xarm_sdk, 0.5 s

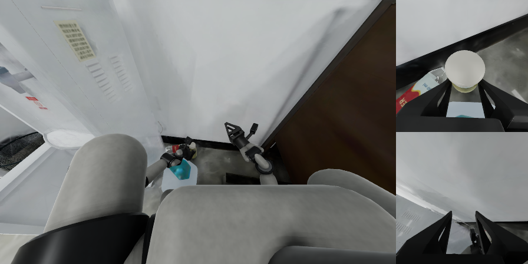R 488 -92 344, 87 47 13, 32 -34 -88, 49. L 520 110 85, 63 -49 -60, -61 -79 1, 53. Base. Camera 63 60 743, 70 1 -72, 0 -100 -1
right.set_servo_cartesian([488.3, -91.5, 343.9, -81.3, -26.9, -65.3])
right.set_gripper_position(461)
left.set_servo_cartesian([519.9, 110.2, 84.7, 179.1, -53.2, -36.9])
left.set_gripper_position(499)
base.move(0.0, 0.0, 0.0)

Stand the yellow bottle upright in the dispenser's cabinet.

right.set_servo_cartesian([488.1, -91.5, 344.1, -81.4, -26.9, -65.2])
right.set_gripper_position(463)
left.set_servo_cartesian([523.8, 114.2, 86.5, 179.6, -53.3, -37.0])
left.set_gripper_position(114)
base.move(-0.2, 0.1, 0.0)
